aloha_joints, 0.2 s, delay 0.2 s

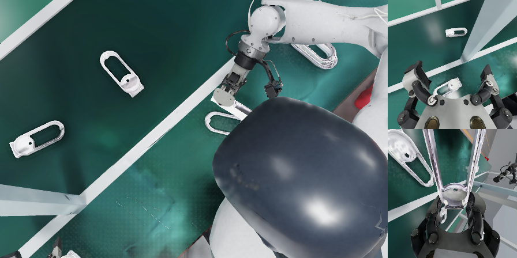R joints -26 -28 5 -88 -141 9 -64, 318 -161 163, -24 79 -56, -11 56 82, 62. L joints 102 -69 -137 -113 33 -48 -66, 355 452 260, 76 -30 -57, -35 -94 2, 121. Camera 153 111 1370, 13 -13 -98, -68 -73 0
[1.776, -1.209, -2.388, -1.965, 0.572, -0.829, -1.158, 1.00, -0.459, -0.495, 0.089, -1.539, -2.468, 0.166, -1.122, 0.51]

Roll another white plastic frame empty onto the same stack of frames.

[1.776, -1.209, -2.388, -1.965, 0.572, -0.829, -1.158, 1.00, -0.389, -0.266, 0.091, -1.631, -2.682, 0.118, -1.149, 0.37]
